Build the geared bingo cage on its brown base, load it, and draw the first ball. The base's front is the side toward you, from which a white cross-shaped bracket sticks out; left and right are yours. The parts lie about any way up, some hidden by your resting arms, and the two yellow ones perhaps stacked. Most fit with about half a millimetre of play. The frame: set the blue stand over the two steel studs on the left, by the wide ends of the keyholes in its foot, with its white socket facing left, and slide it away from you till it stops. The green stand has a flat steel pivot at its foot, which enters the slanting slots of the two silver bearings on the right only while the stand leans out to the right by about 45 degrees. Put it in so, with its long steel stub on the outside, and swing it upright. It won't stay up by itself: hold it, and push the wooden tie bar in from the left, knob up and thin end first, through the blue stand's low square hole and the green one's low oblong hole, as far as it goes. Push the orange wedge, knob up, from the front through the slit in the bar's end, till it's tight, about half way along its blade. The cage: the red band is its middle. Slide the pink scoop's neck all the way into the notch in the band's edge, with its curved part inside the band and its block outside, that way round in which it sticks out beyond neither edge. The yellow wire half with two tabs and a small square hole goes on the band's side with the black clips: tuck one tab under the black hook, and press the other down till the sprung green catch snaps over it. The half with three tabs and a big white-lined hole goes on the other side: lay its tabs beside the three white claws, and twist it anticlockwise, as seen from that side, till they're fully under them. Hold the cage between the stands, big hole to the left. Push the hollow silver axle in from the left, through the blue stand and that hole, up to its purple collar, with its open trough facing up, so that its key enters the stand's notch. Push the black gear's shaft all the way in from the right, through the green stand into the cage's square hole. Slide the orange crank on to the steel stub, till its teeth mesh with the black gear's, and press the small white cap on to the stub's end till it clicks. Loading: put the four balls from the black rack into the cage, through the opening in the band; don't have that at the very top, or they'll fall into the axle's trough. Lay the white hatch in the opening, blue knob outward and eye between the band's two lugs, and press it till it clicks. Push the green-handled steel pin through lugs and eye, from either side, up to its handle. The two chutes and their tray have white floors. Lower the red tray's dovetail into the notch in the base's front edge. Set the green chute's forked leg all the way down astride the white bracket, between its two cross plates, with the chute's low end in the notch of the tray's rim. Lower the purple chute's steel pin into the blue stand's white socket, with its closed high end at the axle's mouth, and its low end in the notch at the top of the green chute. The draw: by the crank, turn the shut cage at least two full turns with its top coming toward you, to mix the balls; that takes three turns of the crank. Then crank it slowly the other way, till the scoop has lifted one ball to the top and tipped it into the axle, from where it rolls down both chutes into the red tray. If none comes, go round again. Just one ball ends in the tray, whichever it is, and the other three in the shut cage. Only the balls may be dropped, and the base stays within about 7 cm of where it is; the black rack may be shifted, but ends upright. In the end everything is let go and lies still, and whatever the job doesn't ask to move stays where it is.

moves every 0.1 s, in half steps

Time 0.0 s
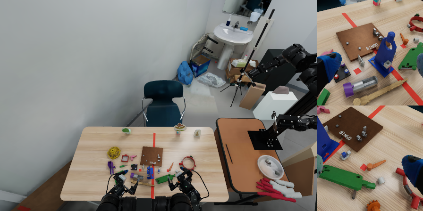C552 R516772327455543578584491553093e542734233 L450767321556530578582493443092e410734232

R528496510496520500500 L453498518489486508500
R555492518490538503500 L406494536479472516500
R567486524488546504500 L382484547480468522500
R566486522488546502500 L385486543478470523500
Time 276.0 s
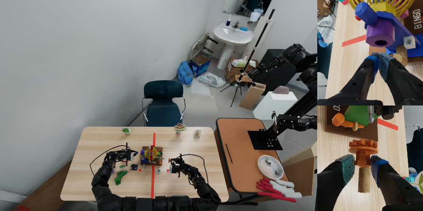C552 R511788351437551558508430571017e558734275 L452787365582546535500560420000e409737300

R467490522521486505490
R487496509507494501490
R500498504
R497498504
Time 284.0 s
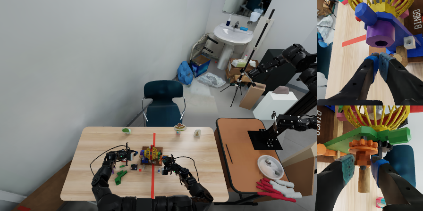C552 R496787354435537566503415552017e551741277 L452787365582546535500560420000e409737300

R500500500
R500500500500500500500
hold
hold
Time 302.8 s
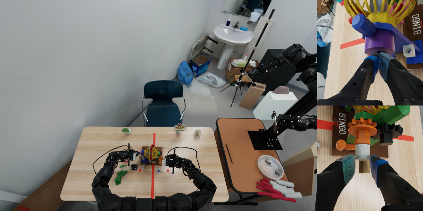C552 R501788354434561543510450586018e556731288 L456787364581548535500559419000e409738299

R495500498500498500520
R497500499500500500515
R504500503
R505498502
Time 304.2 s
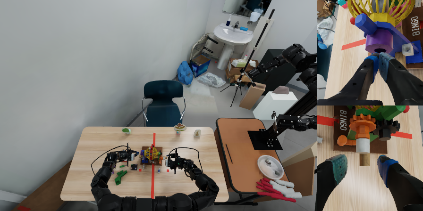C552 R504785352432559544509448585034e558729286 L452785364581544538507557418005e407737295

R579504492530482514500 L415472450472442476540
R557534506522490504500 L432468423467442472540
R509546518510496502500 L446464420468444469540
R475526513506494506500 L445462423469444471531e438436395
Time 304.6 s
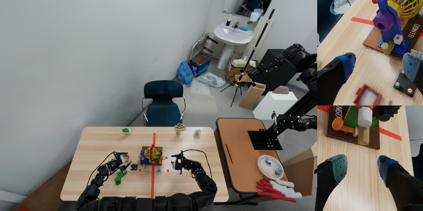C552 R511790353426549546506437578034e556731286 L437777352568538563555531422064e394735273

R488510507 L444464423468442474516e437406416
R504500507 L445468423466444475500
R499500503 L452468421467444472500
R496498502 L475484448479472486500
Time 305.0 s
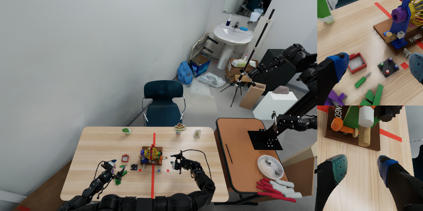C552 R511791354426549546506437577034e555732287 L425770340546541579585504448074e384716261

R496498500 L499498473490496498500
R494498501 L503500494
R496498502 L502498499
R496498502
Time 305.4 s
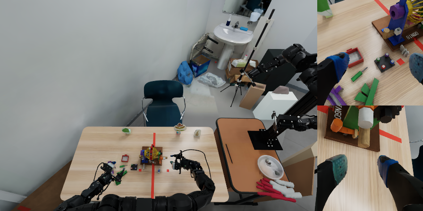C552 R511790354426549546506436577034e555732288 L425770338545543578586502449074e383711262

hold
hold
hold
hold
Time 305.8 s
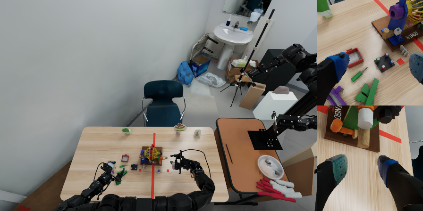C552 R511790354425549546506436577034e555732288 L425770338545543578586502449074e383711262

hold
hold
R492506506
R484510513
R481510512
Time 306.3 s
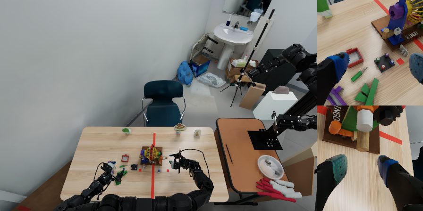C552 R508791356425548545506436577034e553733289 L425770338545543578586502449074e383711262

R490506507
R495506507
R493508508
R490508507
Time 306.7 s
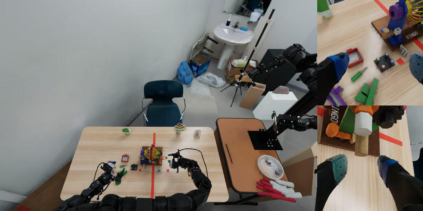C552 R506793357425548545506436577034e551735291 L425770338545543578586502449074e383711262

R490508507
R492508506
R496504505501500497466
R501502502501500497466
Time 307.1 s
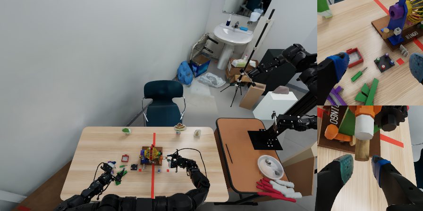C552 R505794358425549545505436577018e550735292 L425770338545543578586502449074e383711262

R501500502502500499480
R501500502500502500486
R501500502500502500486
R502502499500500500486
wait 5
R499502498
R500502496
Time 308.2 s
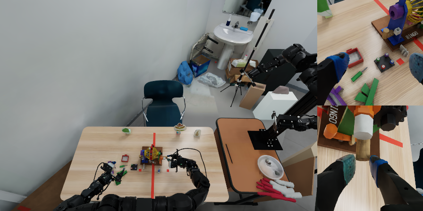C552 R505794358425548546505436576015e550735292 L425770338545543578586502449074e383711262

R500502496
R500502496
R500502496
R501504497
R501502497
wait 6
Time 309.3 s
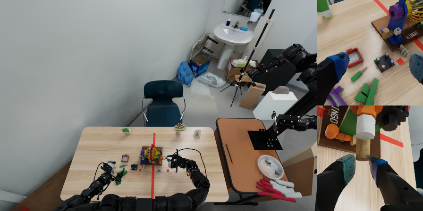C552 R505794358425548546505436576015e550736292 L425770338545543578586502449074e383711262

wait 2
R499502498499502498490
R501502497
R500504496
R500502496
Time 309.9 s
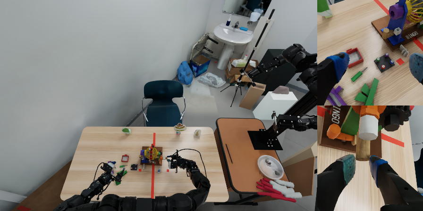C552 R505794357426549546505436577015e550735291 L425770338545543578586502449074e383711262

R501502497
hold
hold
hold
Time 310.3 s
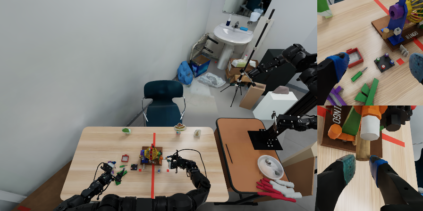C552 R505795357426549546505436577015e550735291 L425770338545543578586502449074e384712262

L513540500488486504460
L526580498477472508460
L544594497475466504462
L544590502476468506481
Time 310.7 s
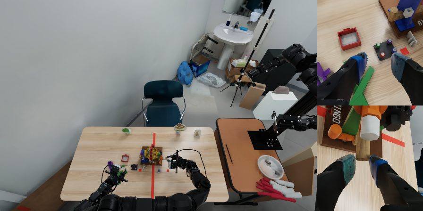C552 R505795357426549546505436577015e550735291 L430785337528557577594502465027e390728258

L542590503476468506493
L537596501475468509500
L528584510482478505500
L519574519492490502500
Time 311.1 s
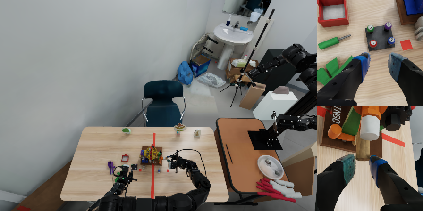C552 R505795357426549546505436577015e550735291 L437803338512569572598501482023e401743260

L505544518496496502500
L502520508
L506504503
L507502501
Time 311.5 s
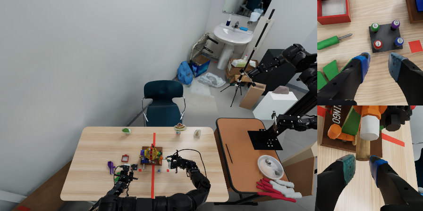C552 R505795357426549546505436577015e550735291 L436807340510570571599503484023e404746262

L504502500
L504504500
L504502500
hold
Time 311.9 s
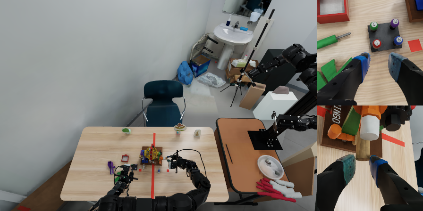C552 R505795357426549546505436577015e550735291 L437807339510570571599502484023e404746263

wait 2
L503508510
L502516517
L500518518
L497512508
